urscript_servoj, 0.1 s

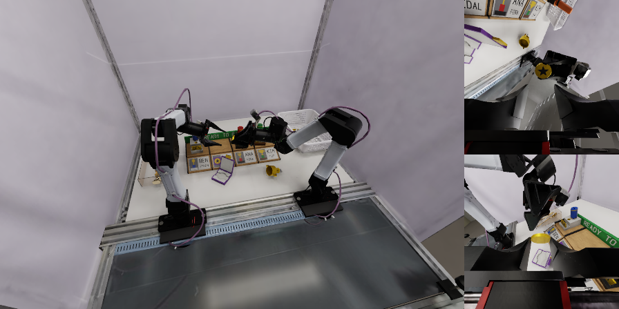R joints 39 86 32 61 -34 19, 249 32 216, 29 95 10, 93 -25 -26, 43. L joints -10 89 69 -50 63 -47, 256 96 231, 0 -90 -43, 41 -39 82, 60. Camera -432 176 756, 72 -14 -68, -19 -98 0
servoj([0.6828, 1.5054, 0.5609, 1.0653, -0.5906, 0.3358]) # right
rq_move(132) # right
servoj([-0.1730, 1.5536, 1.2055, -0.8730, 1.1032, -0.8125]) # left
rq_move(83) # left

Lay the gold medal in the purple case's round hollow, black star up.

servoj([0.6835, 1.5046, 0.5608, 1.0567, -0.5936, 0.3341]) # right
rq_move(255) # right
rq_move(85) # left
